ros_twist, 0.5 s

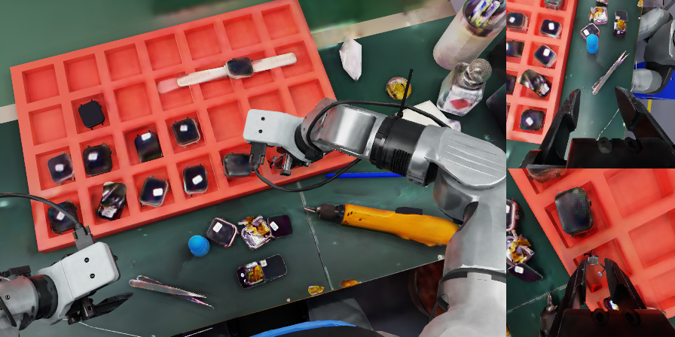R 316 -88 24, 14 33 -93, 90 -44 -2, 23. L 188 182 85, 9 -57 -82, -98 -18 2, 48. Camera 102 14 716, 29 -8 -96, -26 -97 0

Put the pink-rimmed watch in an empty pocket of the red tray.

right_twist: {linear: {x: -0.002, y: 0.001, z: 0.000}, angular: {x: 0.00, y: 0.00, z: 0.00}}
right_gripper: {position: 0.022}
left_twist: {linear: {x: 0.000, y: 0.000, z: 0.000}, angular: {x: 0.00, y: 0.00, z: 0.00}}
left_gripper: {position: 0.048}
